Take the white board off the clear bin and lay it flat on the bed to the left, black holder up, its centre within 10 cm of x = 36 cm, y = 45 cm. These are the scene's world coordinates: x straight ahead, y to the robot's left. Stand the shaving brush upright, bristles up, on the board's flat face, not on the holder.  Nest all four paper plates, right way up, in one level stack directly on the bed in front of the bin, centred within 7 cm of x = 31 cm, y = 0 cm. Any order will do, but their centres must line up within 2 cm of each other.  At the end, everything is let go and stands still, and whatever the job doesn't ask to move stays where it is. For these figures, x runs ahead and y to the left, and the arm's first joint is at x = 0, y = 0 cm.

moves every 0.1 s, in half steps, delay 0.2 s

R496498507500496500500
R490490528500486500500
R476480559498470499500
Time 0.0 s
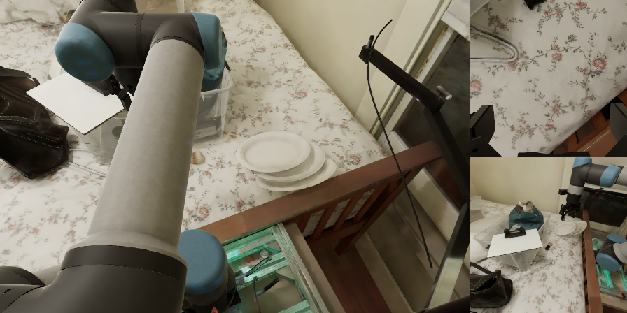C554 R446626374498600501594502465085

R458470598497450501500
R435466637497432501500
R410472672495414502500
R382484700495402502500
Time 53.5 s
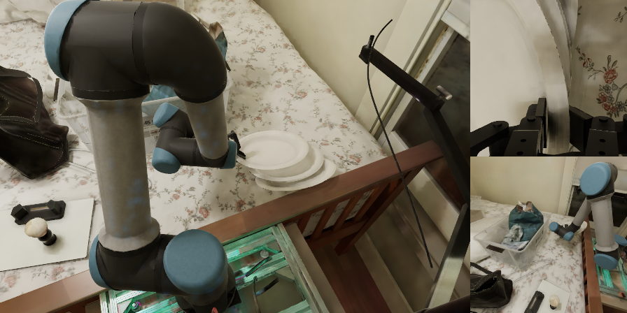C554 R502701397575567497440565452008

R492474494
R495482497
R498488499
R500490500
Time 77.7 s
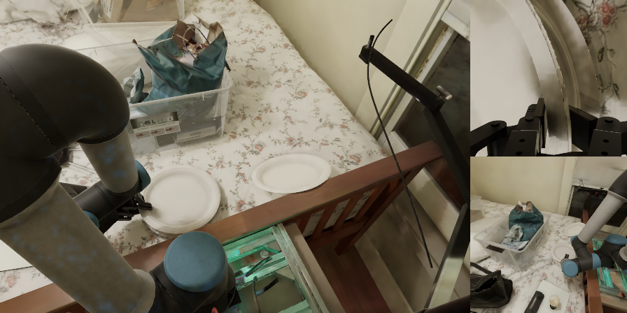C554 R430707355560575527430566473009

R501500498500500500515
hold
hold
hold
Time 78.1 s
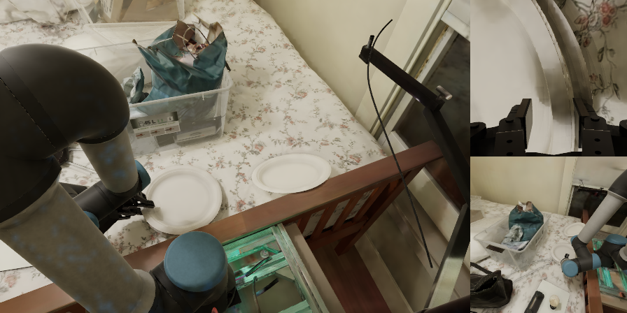C554 R430707355560575527430566473031

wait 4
R488498496
R481494492
R480494492
R475492491
R472490492
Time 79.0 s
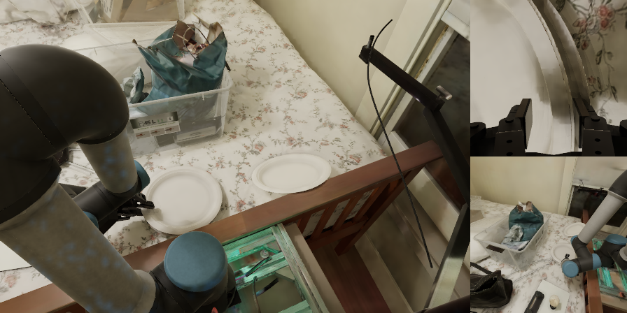C554 R430707355560575527430566473031

R474490493
R472484492
R472480492
R471474491
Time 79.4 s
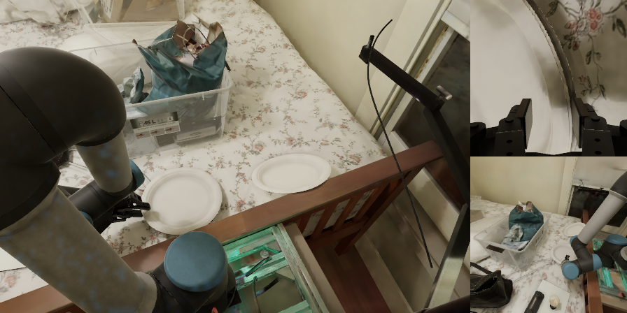C554 R427706353561575526430566472031

R470468493
R470464493
R471462494
R478470495
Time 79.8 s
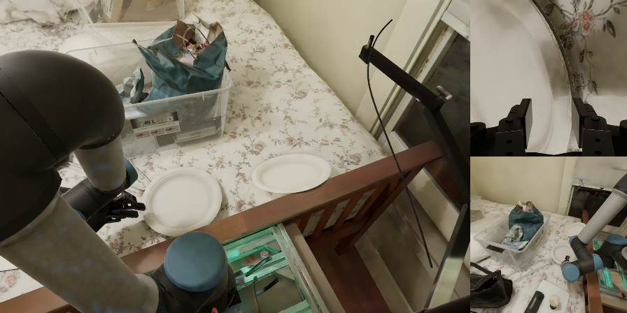C554 R424704352561575526430566472031

R483478498
R488486501
R493492501
R495496502
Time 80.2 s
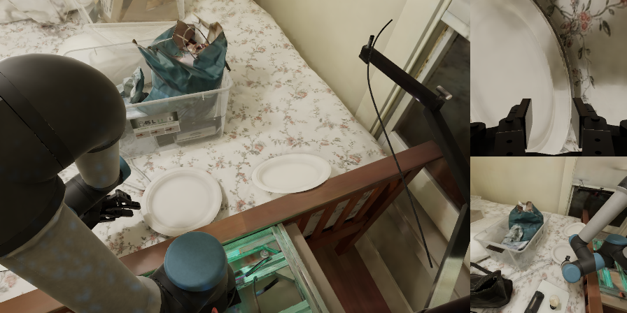C554 R422700351561575526430566472031

R495496502
R496498503
R496498503
hold
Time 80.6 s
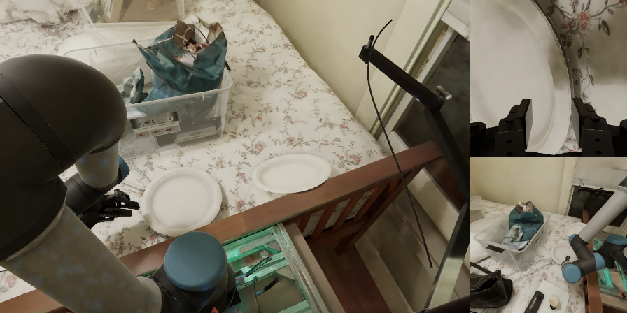C554 R421700351560575527430566473031

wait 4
R506500505
R521502525497500496500
R545502553494502495500
R577504586488504489500
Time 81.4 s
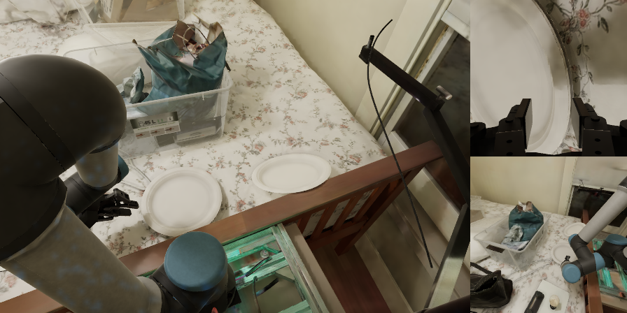C554 R421699351560575527430566473031

R615504612483506484500
R653506630477508479500
R692504637472508476500
R727504631467512473500
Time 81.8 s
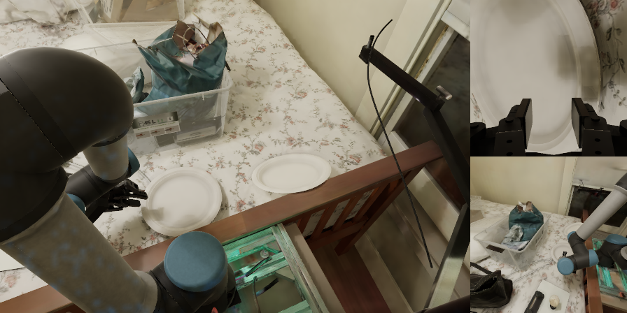C554 R428699361563574523432567471031

R687504596473510479500
R706502581468512479500
R721500562463514480500
R744498547458516480500
